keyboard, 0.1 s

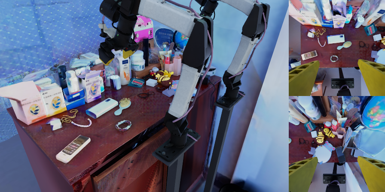R 281 274 1176, -33 90 30, 68 1 73, 94. L -110 276 769, -32 89 32, 67 -2 74, 89. Camera 564, 0 50 87, 100 0 0

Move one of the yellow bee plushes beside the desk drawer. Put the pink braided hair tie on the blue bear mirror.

R> a11 f9 k1 L> a12 f9 q2 x11
